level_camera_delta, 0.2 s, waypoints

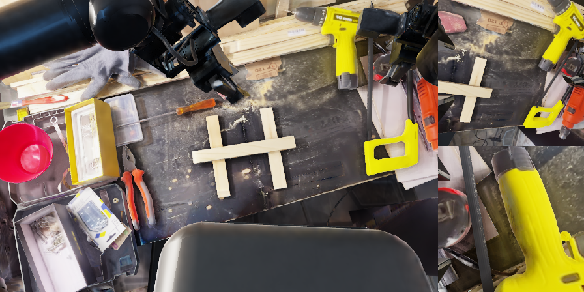R 402 802 353, 0 100 1, 27 -1 96, 84. L 30 632 241, 53 85 -7, 33 -28 -90, 52. Camera 836, 0 98 19, 100 0 0

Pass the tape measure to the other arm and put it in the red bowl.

R500512499499500500460 L491459535495491491502
